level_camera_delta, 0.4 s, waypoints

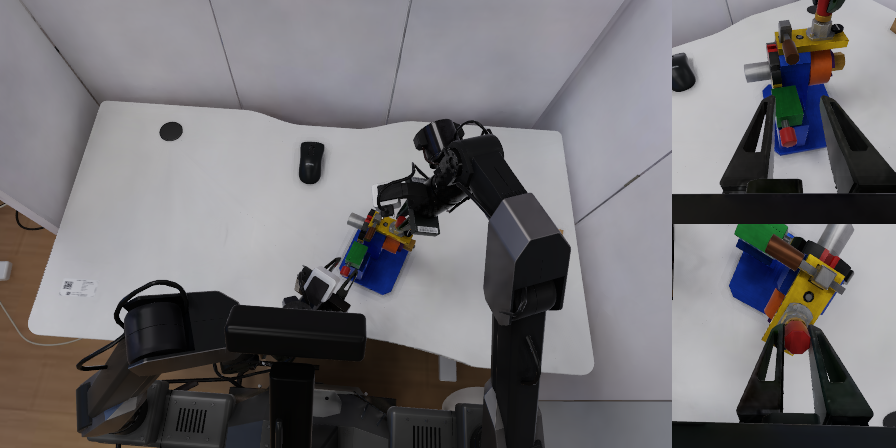R 135 762 315, -35 94 -1, -5 0 100, 17. L 25 779 225, 56 27 78, 81 0 -58, 32. Camera 947, 1 93 38, 100 -1 0

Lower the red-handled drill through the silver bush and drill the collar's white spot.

R500505499500535499484 L500500500500500500499
